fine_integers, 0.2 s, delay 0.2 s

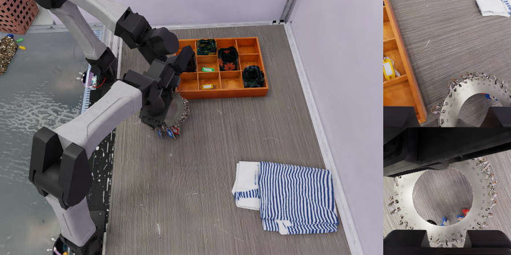R 205 20 93, 10 24 -97, 91 -41 0, 13. L 252 151 92, 47 -34 -81, -40 -90 15, 27. Camera 291 -361 832, 3 45 -89, 100 -7 0
20502,1970,9285,-24977,-16207,-3282,1308,25206,15071,9152,27185,-5159,7989,2661

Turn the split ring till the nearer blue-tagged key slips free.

20330,1739,9158,-24986,-16206,-3256,1304,25205,15049,9243,27164,-5162,8022,0
